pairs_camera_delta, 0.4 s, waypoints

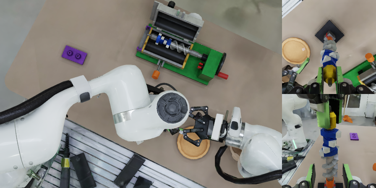R 122 90 1146, -96 -22 19, 24 -96 11, 47. L 69 66 1077, 0 11 99, -51 -86 9, 23. Camera 1325, 0 -11 -99

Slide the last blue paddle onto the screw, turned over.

R: position x=+0 y=+0 z=+0 rotation rx=+0.0 ry=+0.1 rz=+0.0 grip=-1 | L: position x=+0 y=+1 z=+0 rotation rx=+0.2 ry=+0.0 rz=-0.1 grip=-19
